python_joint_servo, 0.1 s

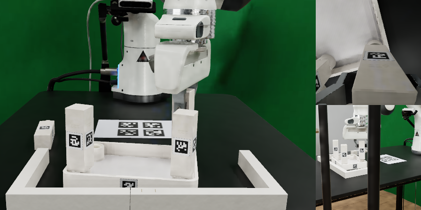R joints 23 20 -18 -133 13 153 -23, 523 30 122, -1 0 -100, -87 49 0, 32. Camera 1151 -107 276, -96 14 -24, 13 99 3
arm.servo_j([0.394, 0.341, -0.317, -2.314, 0.227, 2.663, -0.408])
arm.gripper.move(0.032)

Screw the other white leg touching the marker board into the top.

arm.servo_j([0.366, 0.336, -0.288, -2.317, 0.212, 2.665, -0.564])
arm.gripper.move(0.031)
